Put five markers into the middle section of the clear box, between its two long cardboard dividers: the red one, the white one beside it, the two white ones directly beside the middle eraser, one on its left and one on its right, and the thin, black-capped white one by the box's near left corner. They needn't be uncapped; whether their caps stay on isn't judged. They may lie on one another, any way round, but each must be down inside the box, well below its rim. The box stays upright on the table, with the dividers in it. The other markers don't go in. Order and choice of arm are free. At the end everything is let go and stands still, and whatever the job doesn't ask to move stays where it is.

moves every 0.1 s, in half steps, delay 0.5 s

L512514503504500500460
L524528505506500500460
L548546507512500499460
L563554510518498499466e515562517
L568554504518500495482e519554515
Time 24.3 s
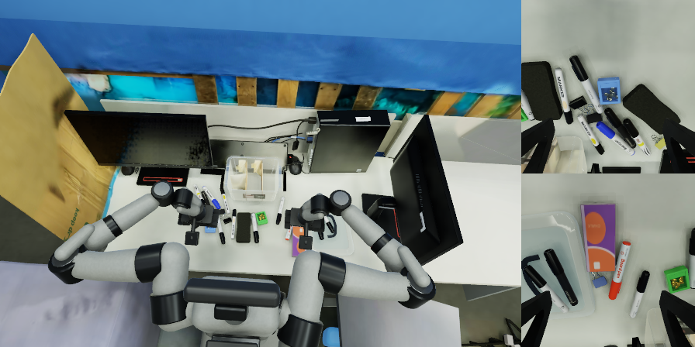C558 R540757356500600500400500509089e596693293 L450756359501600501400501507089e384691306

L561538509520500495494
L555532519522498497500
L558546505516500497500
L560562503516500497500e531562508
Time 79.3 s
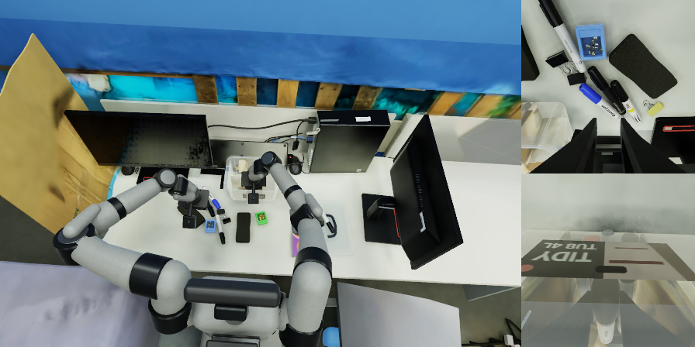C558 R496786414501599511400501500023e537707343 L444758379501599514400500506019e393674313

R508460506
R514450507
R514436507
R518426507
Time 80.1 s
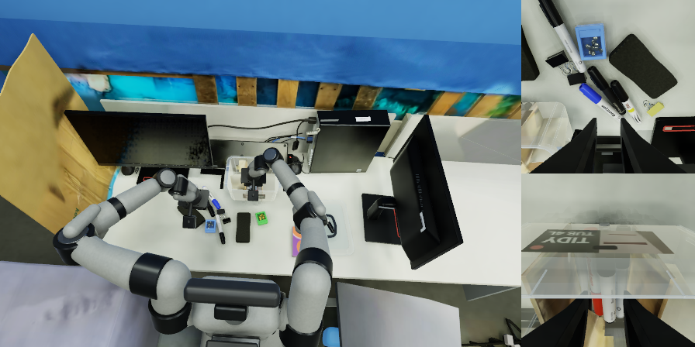C558 R495778414498599510400498501029e540704343 L444758379501599514400500506019e393674313

R513460475506502496500
R503472482504502494500
R501486490
R504494494
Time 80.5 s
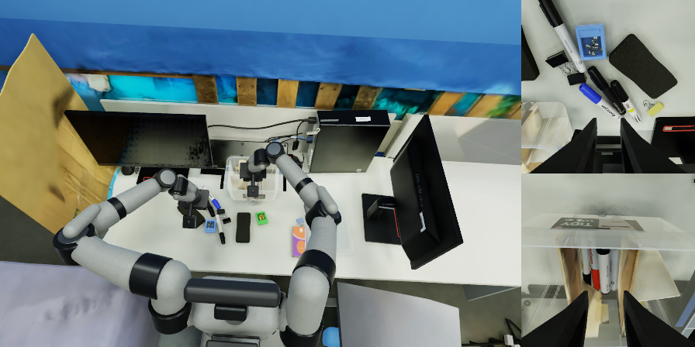C558 R495764411497599514400497499029e548698341 L444758379501599514400500506019e393674313

R510500499
R510500499
R508500500
R508500500
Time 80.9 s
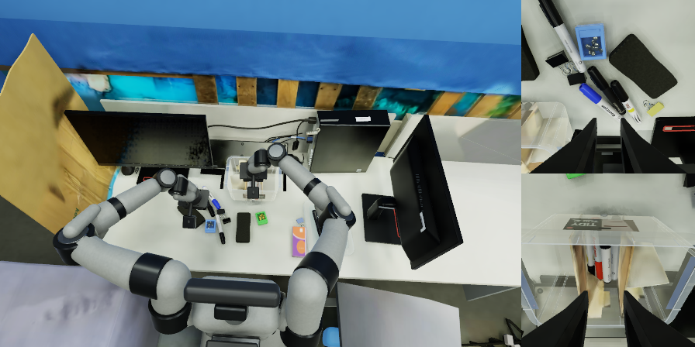C558 R495756407498598518400498499029e555694338 L444758379501599514400500506019e393674313

R506500500
hold
hold
hold
hold
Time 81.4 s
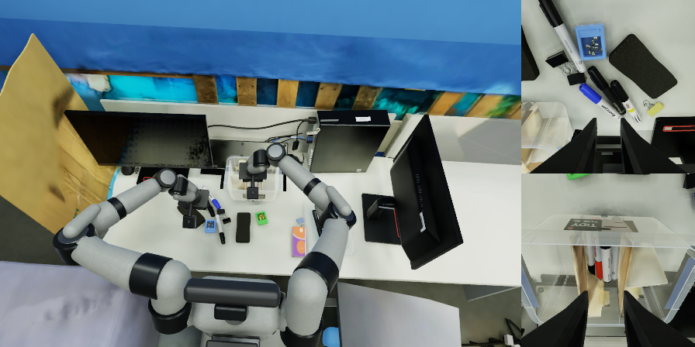C558 R495756407499598518400499499029e555693338 L444758379501599514400500506019e393674313

hold
hold
hold
hold
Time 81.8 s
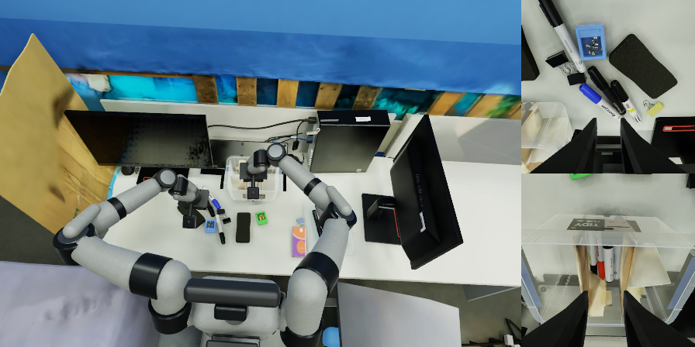C558 R496756407500598518400500500029e556693338 L444758379501599514400500506019e393674313

hold
hold
hold
hold
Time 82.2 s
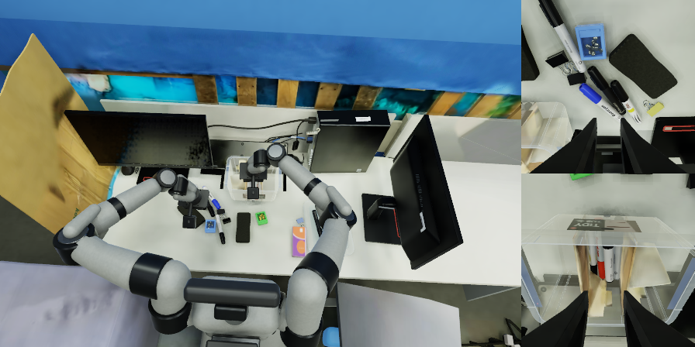C558 R496756407500598518400500500029e556693338 L444758379501599514400500506019e393674313

hold
hold
hold
hold
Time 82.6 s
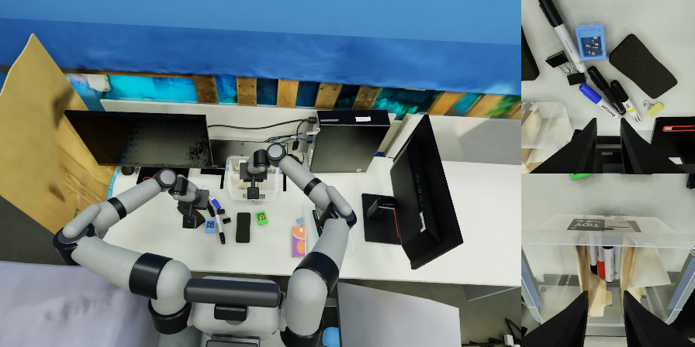C558 R496756407500598518400500500029e556693338 L444758379501599514400500506019e393674313

done
